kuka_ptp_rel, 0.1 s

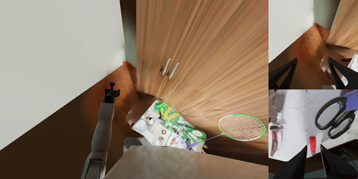R joints 15 -29 34 25 -18 -5 12, -29 -519 20, -5 -8 -100, 37 -93 6, 40. L joints -7 9 0 -97 0 41 -1, 585 291 470, 76 9 -64, -1 -99 -15, 89. Torso joints -100. Base. Camera 163 62 1208, 50 3 -86, 1 -100 -3

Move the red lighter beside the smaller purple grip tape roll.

R: PTP_REL {A1 -0.19, A2 0.15, A3 0.03, A4 -0.17, A5 0.03, A6 0.23, A7 0.06}
R: GRIP(39.6)
